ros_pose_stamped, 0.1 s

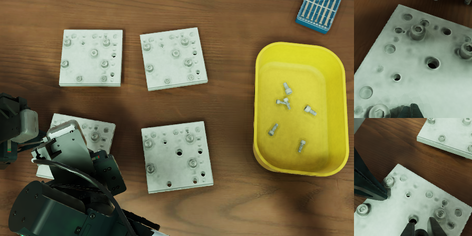R 274 145 121, 71 33 -62, 41 -91 -2, 8. L 309 217 48, 9 -79 -61, -98 -16 6, 0. Camera 142 4 712, 30 -2 -95, 0 -100 2
right_pose: {position: {x: 0.2744, y: 0.1454, z: 0.1209}, orientation: {x: -0.882, y: -0.185, z: -0.421, w: 0.100}}
right_gripper: {position: 0.0084}
left_pose: {position: {x: 0.3093, y: 0.2172, z: 0.0483}, orientation: {x: 0.693, y: -0.568, z: 0.319, w: 0.308}}
left_gripper: {position: 0.0000}

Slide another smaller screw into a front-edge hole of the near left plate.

right_pose: {position: {x: 0.2630, y: 0.1714, z: 0.1130}, orientation: {x: -0.852, y: -0.233, z: -0.453, w: 0.117}}
right_gripper: {position: 0.0020}
left_pose: {position: {x: 0.3042, y: 0.2191, z: 0.0366}, orientation: {x: 0.698, y: -0.574, z: 0.296, w: 0.309}}
